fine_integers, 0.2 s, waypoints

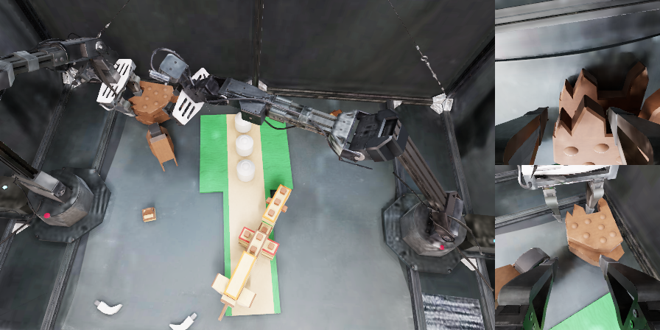R 257 215 152, 29 75 -60, 94 -34 2, 48. L 299 346 63, -2 -17 -98, 99 -14 0, 57. Camera -260 -17 867, 44 2 -90, 8 -100 1
25704,21523,15171,-19877,-14065,-10135,4840,29929,34638,6343,22773,19825,-2007,5742

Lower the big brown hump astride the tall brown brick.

27045,21122,16436,-19939,-13579,-10277,4768,30017,34370,6548,21962,19401,-3135,5760
